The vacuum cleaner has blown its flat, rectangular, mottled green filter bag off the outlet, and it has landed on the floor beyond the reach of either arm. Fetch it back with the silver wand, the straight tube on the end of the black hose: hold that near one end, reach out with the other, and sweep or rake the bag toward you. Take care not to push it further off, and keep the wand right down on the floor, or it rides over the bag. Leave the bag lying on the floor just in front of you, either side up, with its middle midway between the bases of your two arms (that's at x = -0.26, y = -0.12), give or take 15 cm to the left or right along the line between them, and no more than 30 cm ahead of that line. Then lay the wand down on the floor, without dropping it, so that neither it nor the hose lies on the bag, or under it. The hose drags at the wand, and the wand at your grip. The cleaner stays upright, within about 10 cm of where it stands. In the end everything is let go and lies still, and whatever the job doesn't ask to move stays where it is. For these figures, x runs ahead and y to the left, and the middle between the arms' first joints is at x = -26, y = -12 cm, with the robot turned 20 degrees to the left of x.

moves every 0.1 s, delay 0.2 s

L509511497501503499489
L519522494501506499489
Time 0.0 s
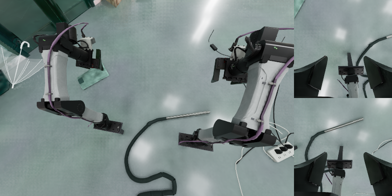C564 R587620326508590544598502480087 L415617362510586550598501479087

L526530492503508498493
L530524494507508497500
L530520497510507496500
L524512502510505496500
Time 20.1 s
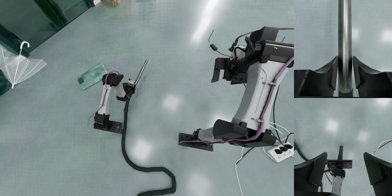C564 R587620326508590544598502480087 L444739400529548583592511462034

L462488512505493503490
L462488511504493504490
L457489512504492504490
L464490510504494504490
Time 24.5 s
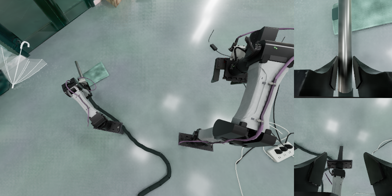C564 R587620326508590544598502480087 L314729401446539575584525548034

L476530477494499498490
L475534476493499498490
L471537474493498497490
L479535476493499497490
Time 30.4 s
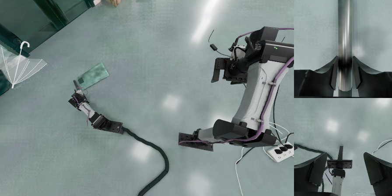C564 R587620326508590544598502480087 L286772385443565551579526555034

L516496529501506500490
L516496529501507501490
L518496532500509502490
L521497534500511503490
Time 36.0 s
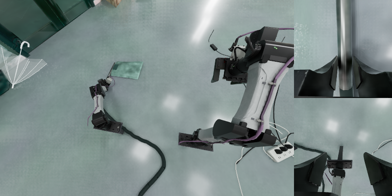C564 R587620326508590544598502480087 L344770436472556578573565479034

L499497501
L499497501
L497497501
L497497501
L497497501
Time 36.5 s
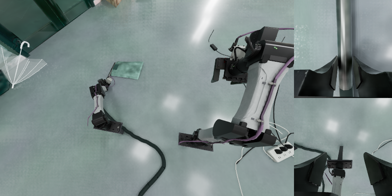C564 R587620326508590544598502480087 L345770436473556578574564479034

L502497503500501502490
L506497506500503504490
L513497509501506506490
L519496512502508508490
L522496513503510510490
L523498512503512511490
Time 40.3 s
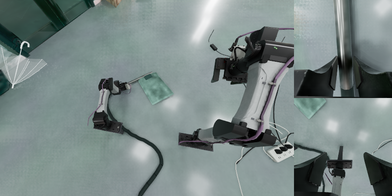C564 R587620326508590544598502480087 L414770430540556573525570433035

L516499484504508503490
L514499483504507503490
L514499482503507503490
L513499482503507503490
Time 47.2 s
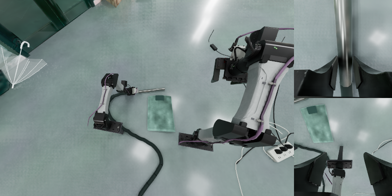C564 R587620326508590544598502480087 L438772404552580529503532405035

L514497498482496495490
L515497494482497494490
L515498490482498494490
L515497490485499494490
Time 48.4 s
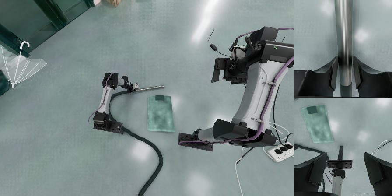C564 R587620326508590544598502480087 L438772407551585516509513401035

L509497495497500496490
L507497499
L505497501
L503497503
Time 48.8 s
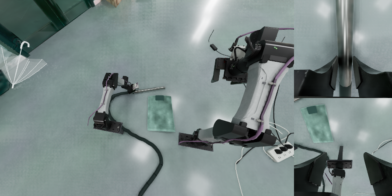C564 R587620326508590544598502480087 L440772404554584511510507401034

L501497504
L501497505
L500497505
L500498505
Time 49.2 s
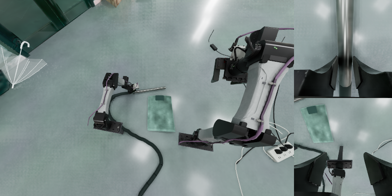C564 R587620326508590544598502480087 L441772403554583511510506401034

L500498505
L500498505
L500498505
L500498504
L500498505502500500540
L500498504502500500540
L500498505502500500538
L498499505502500501505
L498499504
L498499503
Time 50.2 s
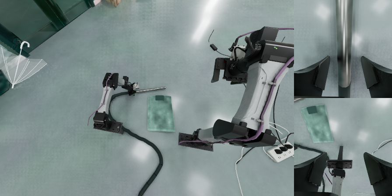C564 R587620326508590544598502480087 L442772403556582510510506401076

L498499503
L498499503
L498498503
L498497502
L498488502
L498480502
L497460502
L497443504
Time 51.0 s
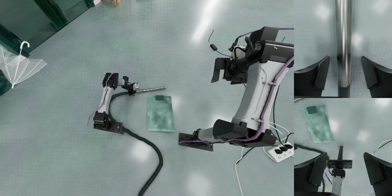C564 R587620326508590544598502480087 L441771402556583510510505401076

L496431499
L495427494
L492434480
L489442470
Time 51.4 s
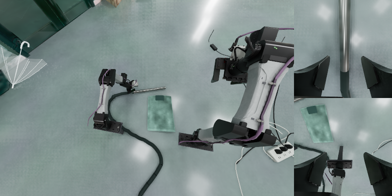C564 R587620326508590544598502480087 L442751402556582513510509401076

L489456466496500502500
L489465468496501502500
L491481478497501502500
L491492484496500502500
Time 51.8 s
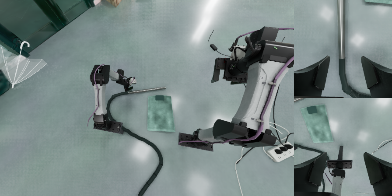C564 R587620326508590544598502480087 L441733395556582514510510401076

L492500489496500502500
L492502490496500502500
L492501491496500502500
L492502491497500502500
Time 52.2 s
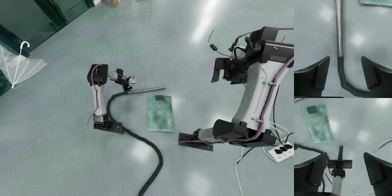C564 R587620326508590544598502480087 L441731393556582514509510401076

L492501492497500502500
L494500495
L496499498
L499498501
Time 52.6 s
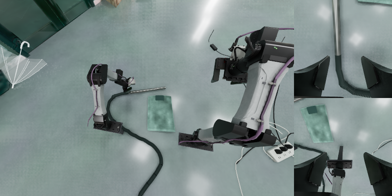C564 R587620326508590544598502480087 L439731391555583511509507401076

L500498502
L500498502
hold
hold
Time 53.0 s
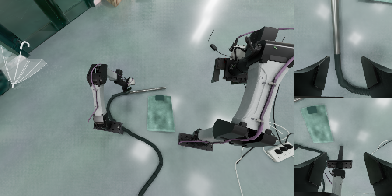C564 R587620326508590544598502480087 L438731391554583511509507401076

hold
hold
hold
hold
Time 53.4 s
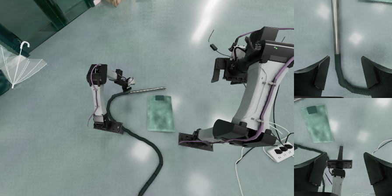C564 R587620326508590544598502480087 L438731391554583511509507401076

hold
hold
hold
hold
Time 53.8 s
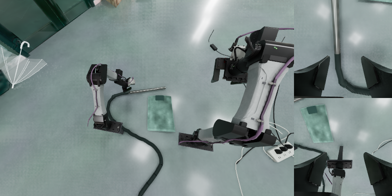C564 R587620326508590544598502480087 L438731391554583511509507401076

hold
hold
hold
hold
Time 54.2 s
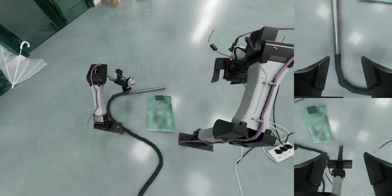C564 R587620326508590544598502480087 L438731391554583511509507401076

done
